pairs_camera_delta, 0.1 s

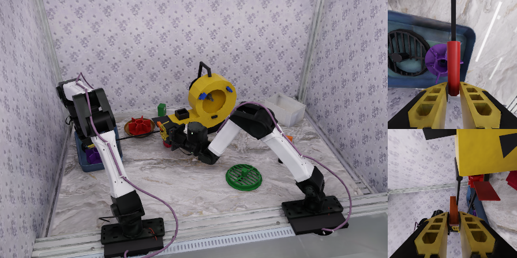R -126 -3 1394, -74 -42 52, -9 84 54, 14. L -395 58 1341, 17 80 57, 43 46 -77, 18. Camera 941, 0 -81 -58

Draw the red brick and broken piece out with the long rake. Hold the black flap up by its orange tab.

R: position x=+0 y=-2 z=+1 rotation rx=+0.0 ry=-0.4 rz=-0.2 grip=-14 | L: position x=+7 y=-8 z=+4 rotation rx=+2.0 ry=-0.6 rz=-1.0 grip=-18
